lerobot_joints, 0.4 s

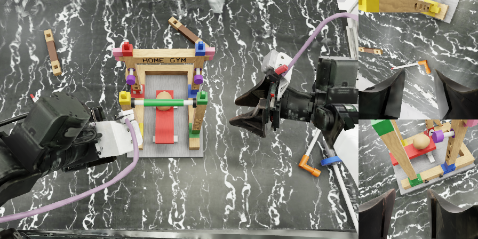R joints 2 85 57 -26 -66 -40, 314 -150 187, 22 92 -33, 94 -29 -18, 47. L joints -42 68 69 -57 -6 34, 228 150 217, 47 -27 -84, -86 -32 -38, 40. Camera 61 -27 803, 34 0 -94, 4 -100 2
{"right_j1.pos": 2.2, "right_j2.pos": 85.4, "right_j3.pos": 57.4, "right_j4.pos": -26.1, "right_j5.pos": -65.9, "right_j6.pos": -40.1, "right_grip.pos": 52, "left_j1.pos": -41.7, "left_j2.pos": 68.4, "left_j3.pos": 68.7, "left_j4.pos": -57.2, "left_j5.pos": -6.1, "left_j6.pos": 34.1, "left_grip.pos": 44}

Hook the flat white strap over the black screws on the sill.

{"right_j1.pos": -0.7, "right_j2.pos": 77.5, "right_j3.pos": 55.9, "right_j4.pos": -27.0, "right_j5.pos": -52.5, "right_j6.pos": -25.7, "right_grip.pos": 51, "left_j1.pos": -26.1, "left_j2.pos": 64.5, "left_j3.pos": 60.0, "left_j4.pos": -62.0, "left_j5.pos": 3.0, "left_j6.pos": 35.6, "left_grip.pos": 45}
